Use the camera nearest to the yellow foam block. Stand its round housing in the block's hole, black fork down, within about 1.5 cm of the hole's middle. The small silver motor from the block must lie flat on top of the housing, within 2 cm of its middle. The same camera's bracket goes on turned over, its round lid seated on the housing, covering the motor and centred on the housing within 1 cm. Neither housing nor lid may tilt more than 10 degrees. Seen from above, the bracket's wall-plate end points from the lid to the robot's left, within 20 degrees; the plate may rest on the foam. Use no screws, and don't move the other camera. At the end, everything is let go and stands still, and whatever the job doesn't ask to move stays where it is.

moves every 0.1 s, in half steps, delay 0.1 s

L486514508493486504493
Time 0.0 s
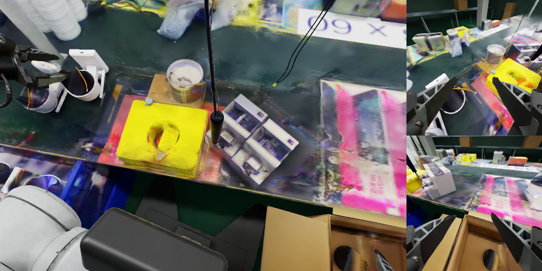C568 R618662239490558581599501512082e551628157 L396631359563560550563498422083e371621255

L473528515486472508493
L469534516482468511490
L469534516482470509493e487478491
L469534516484470508490e486476495
L469538514480470511493
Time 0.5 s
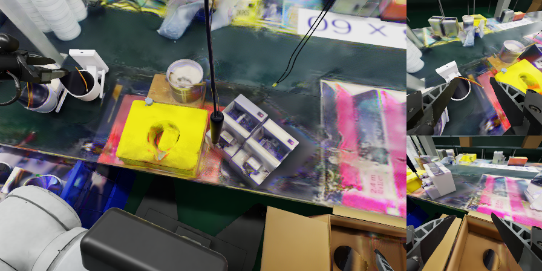C568 R618662239490558581599501512082e551628157 L388638364545570555581494442070e369618254

L473536515482470511489
L472528520484470510492
L466540511477470514489
L463550508473466515493e475384521
L465552507475468515490e488414532
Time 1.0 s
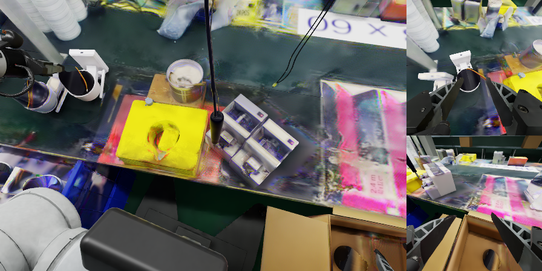C568 R618662239490558581599501512082e551628157 L380644369524580555594493468054e364603254

L472546505478476512493
L479532506486482508500
L488518503493490504500
L493512504493492504493
L491510504493490504493
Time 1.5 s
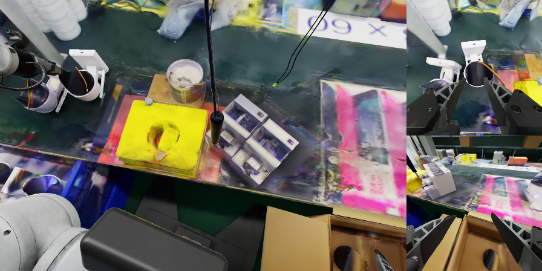C568 R618662239490558581599501512082e551628157 L374652371509588547599497487044e362591260

L493512504493492504500
L493512504495492503500
L493510506497492503500
L495508505496494501500
L493508504494494502500
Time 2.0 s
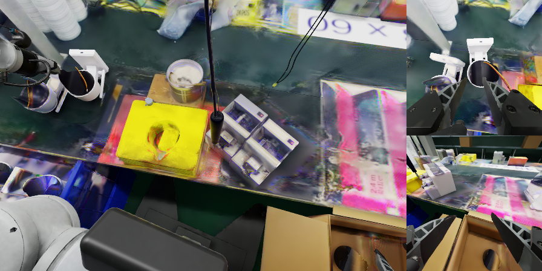C568 R618662239490558581599501512082e551628157 L372654372503590544600499495039e363589264

L495506503497494503500
L499504502
hold
L504500501
hold
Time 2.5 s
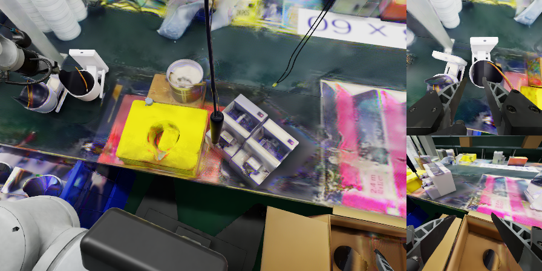C568 R618662239490558581599501512082e551628157 L371655372500591542600500499039e364588266

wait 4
L498522507
L495544512
L493536504
L493530506
L497530513
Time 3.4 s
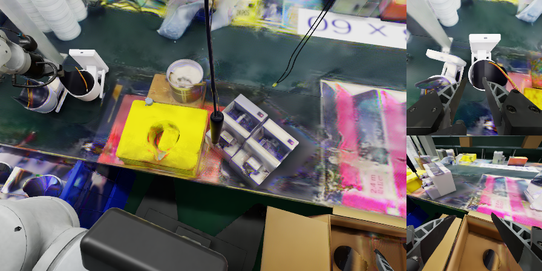C568 R618662239490558581599501512082e551628157 L371661374501590543600500498039e364587268

L496528509
L498524507
L498520507e505508513
L497520505
L501504512
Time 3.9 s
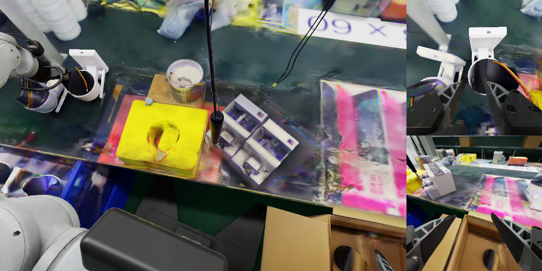C568 R618662239490558581599501512082e551628157 L370668376500591542600500498039e366587272

L501506510
L499506504
L497508503
L497510503
L497512503
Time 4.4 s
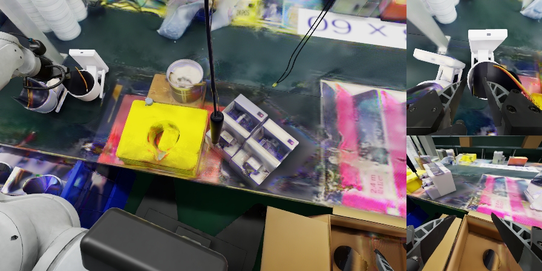C568 R618662239490558581599501512082e551628157 L371669378501590543600500498039e366587274

L499508502
L498504501498500501461
L498500499500500500461
L498500499500500500476
L499500498500498500485
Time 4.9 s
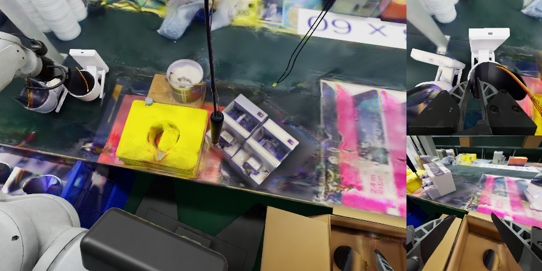C568 R618662239490558581599501512082e551628157 L371670379501591542600500498016e367587275

L498500499500498500485
L498500499500500500485
hold
hold
hold
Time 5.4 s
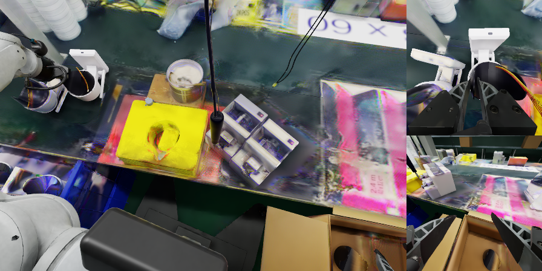C568 R618662239490558581599501512082e551628156 L371670379501591543600500498016e367587275

hold
R489498505502496501500 L500496500
R478496510502494501500 L500492500
R472494513504492501500e501476481 L500488500
R471492514505490503500e504466476 L502484501
R470500506501490502500 L503484503
R471498510502492501500 L503484503
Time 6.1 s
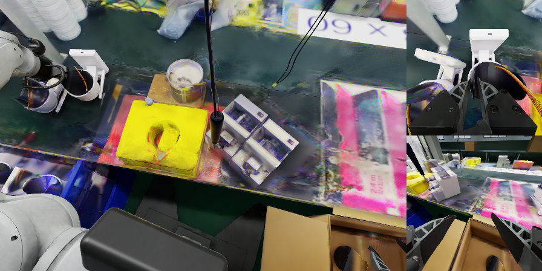C568 R613660241485555582598501518082e551624154 L370669378500591542600500499016e367587274

R470496512503492503500e503476487 L503484503
R477498508502492501500e508468483 L503488503
R479502506500492500500 L503486503
R473498509502492501500 L503482503
R470494512503492503500 L503478503
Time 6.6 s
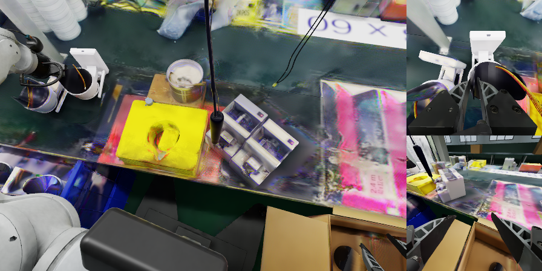C568 R607659244479553582597502524082e552620151 L370666378500591542600500499016e366587273

R470494512503492503500e507474488 L503480503
R470494512505490503500e509468487 L501480504
R469500508501490502500 L503480503
R471498510502492501500 L503478503
R478496510502494501500 L503482503
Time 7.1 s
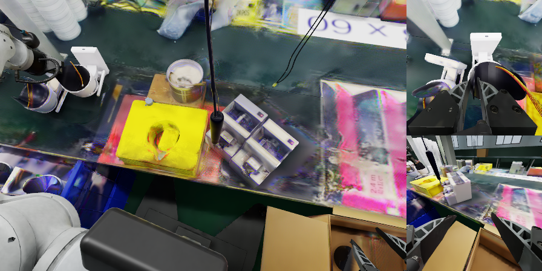C568 R600658247472550582595503531082e553617150 L370662378500591542600501499016e366587272

R478496510503494503500e509480494 L505484503501500498490
R474494511505492503500e511476493 L506484500
R471500508502490501500 L506480500501500496490
R471498510502490501500 L507480502
R471494514502490501500 L507480502503498497490
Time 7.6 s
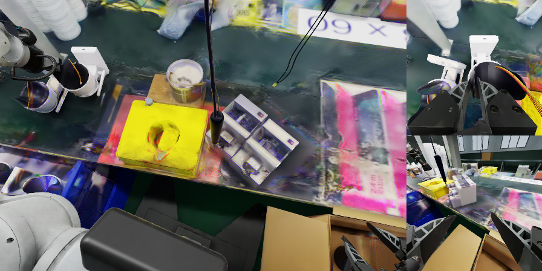C568 R594657249466546582593503537082e554614149 L371658377502591541600499499016e366588271

R471492514503490503500 L506482500
R471492514505490503500e512482497 L508482500501500496490
R478494510504494501500e511478495 L506484500
R477500506501494502500 L506486500503498495490
R473498509502492501500 L509492496502498493490
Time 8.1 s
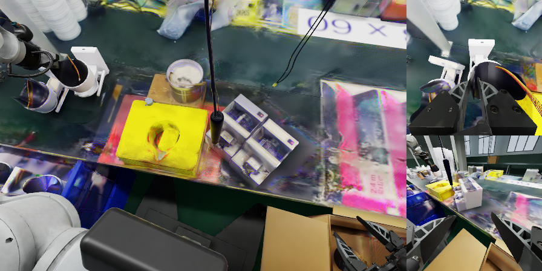C568 R588655252459543580590503544082e556612149 L372654377504590542600496500016e365588270

R470494512504490501500 L513494493502498493490
R470492512505490503500 L513492495502498493490
R472492513505492503500e513486501 L512488497502498493490
R472494513504492501500e515482500 L512488497502498493490
R470498510502490501500 L512488497502498493490
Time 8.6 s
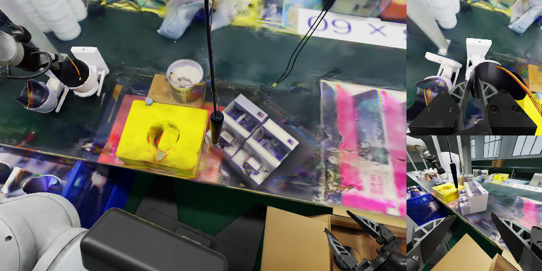C568 R581653255453539579586503550082e557610149 L375653375508590543599490502016e364589267

R477496508502492501500 L510492497503498495490
R478496510502494501500 L512494497503498495490
R474492513503492503500 L515494494504498491490
R471492514505490503500 L517494494503496489490
R470492512504490501500 L514496492504496491490
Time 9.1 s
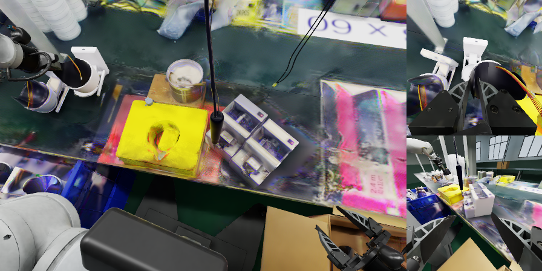C568 R575653257447537576583503556082e559609150 L377652373512589545599484504016e363590265

R470492512505490503500e516486504 L517496494504498491490
R472492513505490503500e518484504 L516496492504496491490
R471498510502492501500 L514496492504496491490
R477498508502494501500 L511496495502498493490
R477496508502494501500 L511496495502498493490
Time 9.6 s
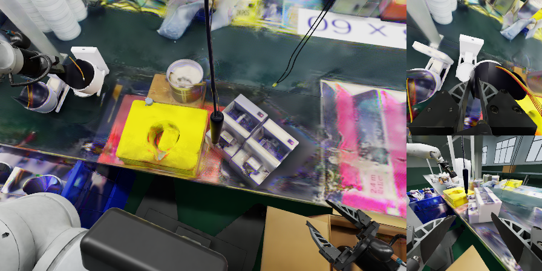C568 R569651260441533573578502562082e562608151 L381652371518587547597476507016e363592260

R474494511502494501500 L515496494504498491490
R472492513504492501500 L516496492503496489490
R472492513505492503500e515492509 L516496492501496489490
R472492513505492503500e515490509 L516496492502496491490
R470496510502492501500 L515496494504496491490
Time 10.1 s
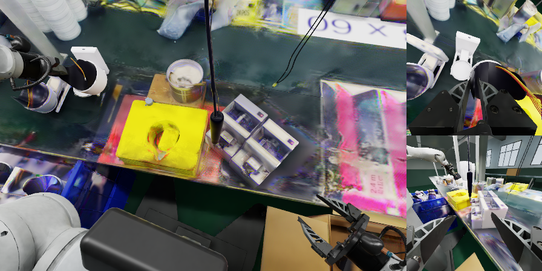C568 R563649263436530571575501567082e564607152 L384652369523584549594468510016e362593257

R470494510502492501500 L516498492504498491490
R477494508502494501500 L513498493502498493490
R478494510502496501500 L513498495502498493490
R474494513502496501500 L515496494504496491490
R470494512502494501500 L516498492503496489490
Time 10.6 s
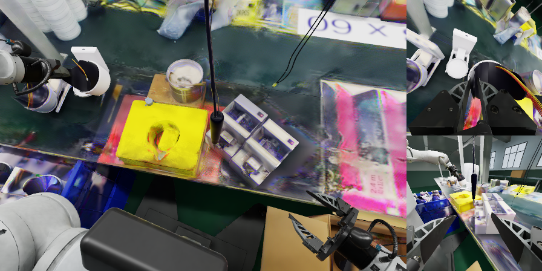C568 R556648265432528568571501570082e566607153 L387652367528581551592462512016e362594254

R472494511502494501500 L516498490501498489490
R472494511502494501500 L516498492502498491490
R470494512502494501500 L516496492504496491490
R470494512502494501500 L516498492503496489490
R477496508 L511498493502498493490
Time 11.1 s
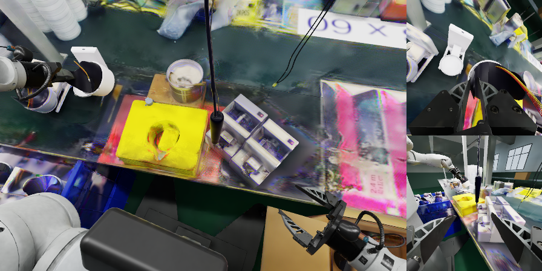C568 R550647268429526565568501573082e568607155 L391652364533578553587454514016e362596250

R479496508 L513496495502498493490
R476494510502498499500 L515496494502496491490
R470494512 L514498492502496491490
R470494512500496500500 L516498490504496491490
R470494510 L516496490503496489490
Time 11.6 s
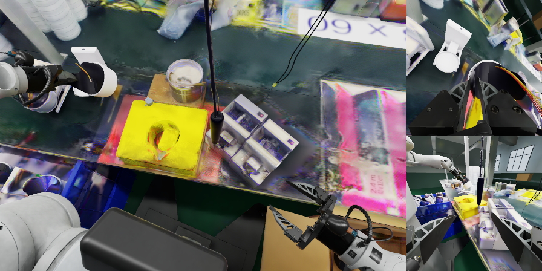C568 R544646271428525564567500575082e568607156 L394652362537575555584447516016e362597246

R471494510502496501500 L516498492503498489490
R470494510 L517496494504498491490
R478496510 L513498493502498493490
R477496508500496500500 L513496493502498493490
R475496509 L514496492502496491490
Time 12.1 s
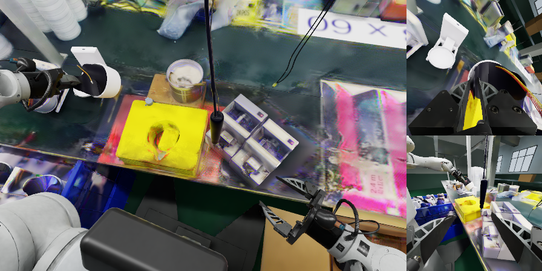C568 R537645273426524563565500576082e570607157 L397652359541571558579441517016e362599242

R471494510 L516496492501496489490
R470494510 L516498492501496489490
R470494510502496501500 L516498492504496491490
R470494510 L516496492504498491490
R472494511 L516496492503498489490
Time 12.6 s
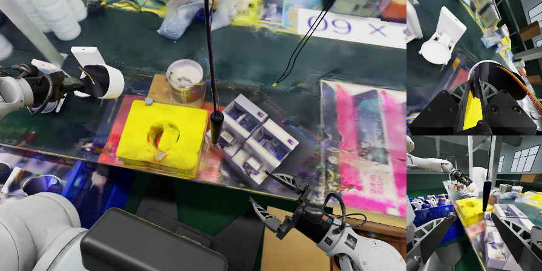C568 R531644276425523562564500577082e572607159 L401651357545566560573434518016e363601239

R477496508 L511496495502496491490
R477496508500496500500 L513498493502496493490
R473496509 L514498492502498493490
R470494510e507506513 L516498490504498491490
R470494510501498502500 L514496492503496489490
